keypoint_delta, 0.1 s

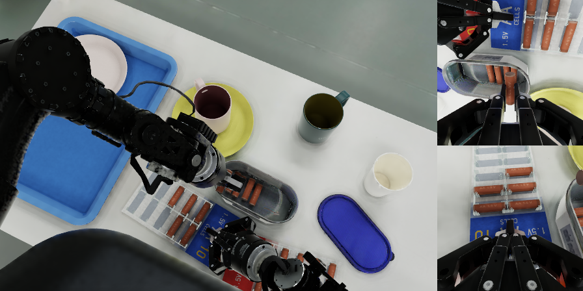R -13 983 148, -56 71 43, 61 0 79, 0. L 9 903 241, 28 96 6, -85 21 48, 13. Camera 1000, 0 95 33, 100 0 0

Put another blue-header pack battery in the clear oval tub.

R500500500497500497503500504 L534535505520495497498500511
